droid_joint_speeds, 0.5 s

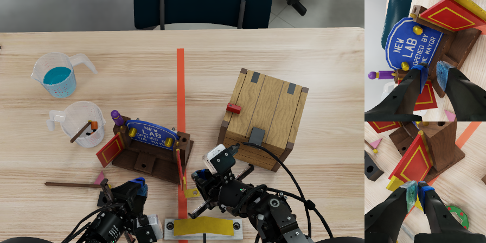R joints -15 20 -21 96 19 20 -24, 238 -27 98, 53 61 -59, 64 -75 -20, 0. L joints 19 -41 43 95 42 22 4, 218 79 112, 81 -47 -35, -49 -23 -84, 10. Camera 1 2 865, 43 0 -90, 0 -100 0

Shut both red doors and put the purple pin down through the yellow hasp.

[0.00, 0.00, 0.00, 0.01, 0.00, 0.00, -0.01, 1.00, 0.08, -0.37, -0.27, 0.34, -0.97, -0.41, -0.15, 0.61]
